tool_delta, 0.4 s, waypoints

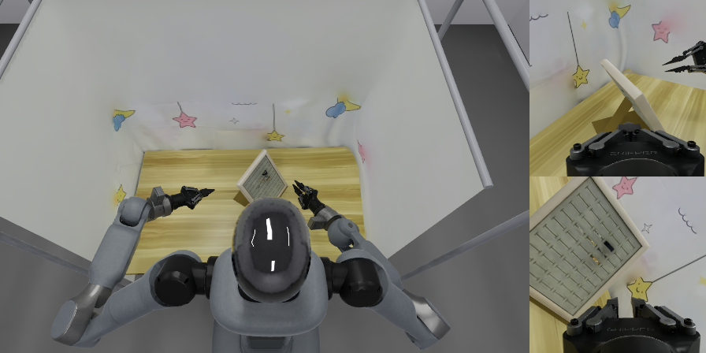R 121 1156 582, -49 31 82, 30 -82 49, 18. L -200 1112 532, 78 41 48, 54 -3 -84, 0. Camera 1331, 0 88 47, 100 0 0

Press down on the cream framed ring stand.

R536496520515506453499 L541504548473508513500
